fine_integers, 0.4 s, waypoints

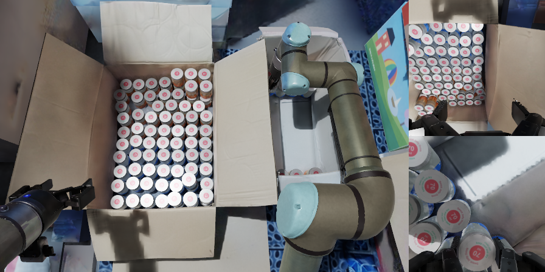R 800 -196 95, -1 0 -100, -83 55 1, 47. L 372 367 441, 48 -1 -88, -1 100 -1, 88. Camera 309 57 1073, 27 1 -96, 2 -100 -1
80006,-19621,9451,14860,-27594,-70,4731,37156,36711,44063,-139,26370,-108,8759

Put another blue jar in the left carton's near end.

77288,-20302,23412,16743,-26795,-540,708,37158,36714,44066,-140,26369,-106,8760
